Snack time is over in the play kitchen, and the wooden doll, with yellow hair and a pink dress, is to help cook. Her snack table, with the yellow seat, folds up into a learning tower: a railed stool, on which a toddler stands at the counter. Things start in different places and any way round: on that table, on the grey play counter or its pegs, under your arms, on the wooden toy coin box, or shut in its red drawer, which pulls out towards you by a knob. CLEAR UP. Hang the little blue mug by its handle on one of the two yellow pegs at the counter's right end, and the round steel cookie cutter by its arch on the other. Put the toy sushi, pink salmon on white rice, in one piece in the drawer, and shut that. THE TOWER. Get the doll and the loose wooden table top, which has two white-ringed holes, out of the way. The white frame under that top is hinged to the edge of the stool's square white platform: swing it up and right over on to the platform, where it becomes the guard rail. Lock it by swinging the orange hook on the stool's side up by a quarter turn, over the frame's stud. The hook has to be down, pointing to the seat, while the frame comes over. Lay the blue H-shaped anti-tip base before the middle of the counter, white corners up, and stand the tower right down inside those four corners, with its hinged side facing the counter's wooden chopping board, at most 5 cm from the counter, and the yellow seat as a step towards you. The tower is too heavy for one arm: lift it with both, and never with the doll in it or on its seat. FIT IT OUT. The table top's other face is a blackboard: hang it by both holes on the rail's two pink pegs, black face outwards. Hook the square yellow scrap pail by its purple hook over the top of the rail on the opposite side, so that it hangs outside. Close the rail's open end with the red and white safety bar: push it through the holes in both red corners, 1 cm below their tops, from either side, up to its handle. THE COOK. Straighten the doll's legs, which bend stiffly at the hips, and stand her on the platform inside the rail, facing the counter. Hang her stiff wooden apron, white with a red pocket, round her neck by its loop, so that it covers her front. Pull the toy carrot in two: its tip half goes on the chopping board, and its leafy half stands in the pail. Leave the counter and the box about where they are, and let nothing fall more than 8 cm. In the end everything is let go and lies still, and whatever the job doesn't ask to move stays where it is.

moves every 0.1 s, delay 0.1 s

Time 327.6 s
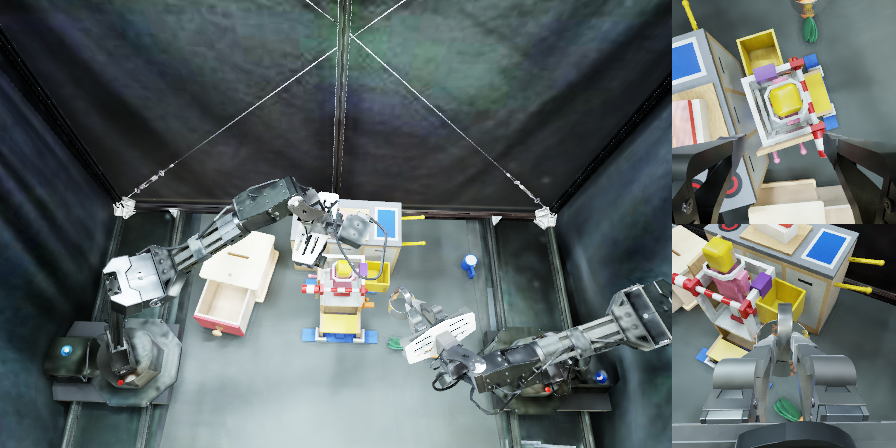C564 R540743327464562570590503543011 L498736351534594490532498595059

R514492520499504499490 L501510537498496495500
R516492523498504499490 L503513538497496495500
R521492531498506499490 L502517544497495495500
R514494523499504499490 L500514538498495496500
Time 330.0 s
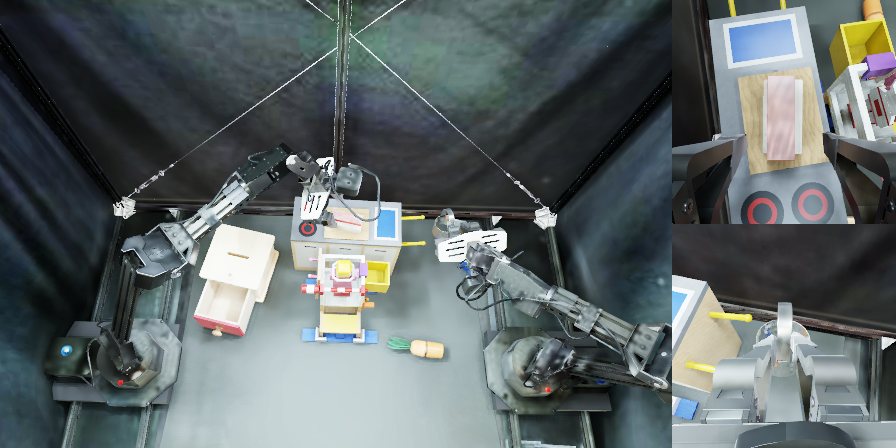C564 R568755378485567573598501520011 L502751379549586490520500598059

R498519511
R493515506
R489511503
R488509501
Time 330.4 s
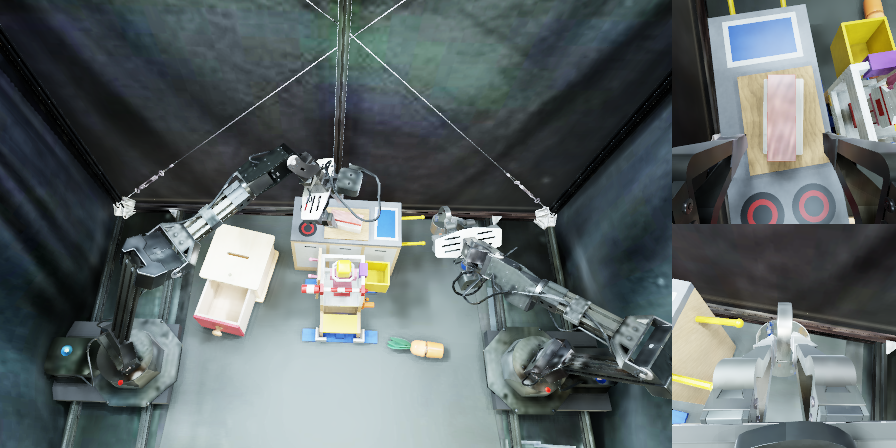C564 R567760382486567573598501519011 L503752379549586490520500598059

R485507500
R485504501
R485503501
R485502501
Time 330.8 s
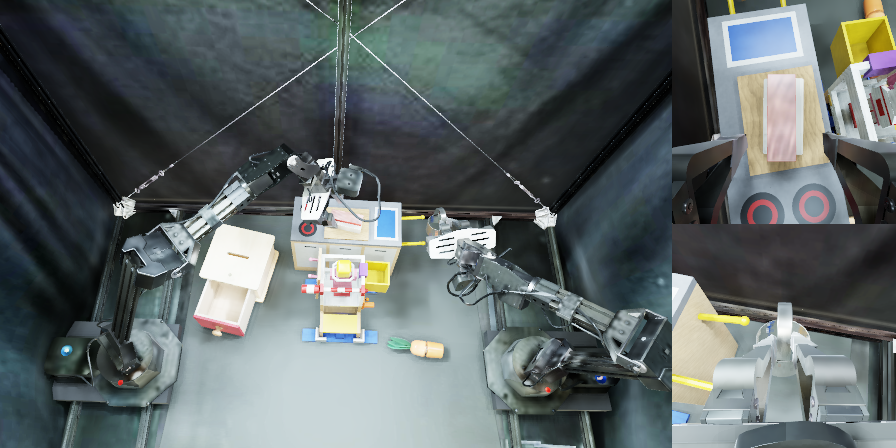C564 R565762383486568572598500519011 L503752379549586490520500598059

R487502500
R490501500
R493500500
R493500500
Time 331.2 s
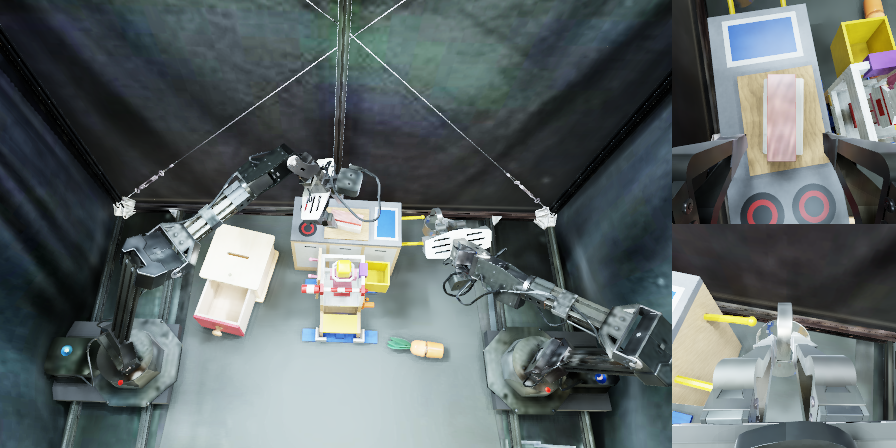C564 R563763383486568572598500519011 L503752379549586489520500598059

R493500500
R493500500
R493501500
R493500500
R493501500
R493500500
R493500500
R493500500
R493500500
R494500499
R486502500
R477503501
R471506500
R470505501
R479503501
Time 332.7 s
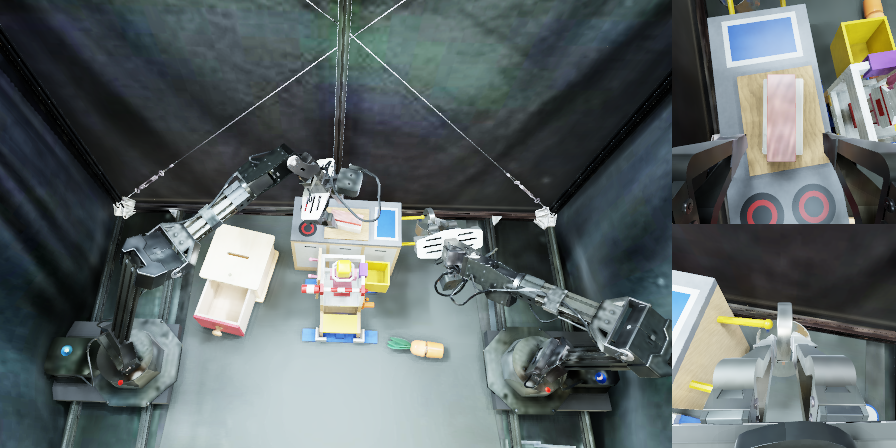C564 R559764383486568572598500518011 L503752379549586489520500598059

R481503500
R482503500
R481503500
R484502500
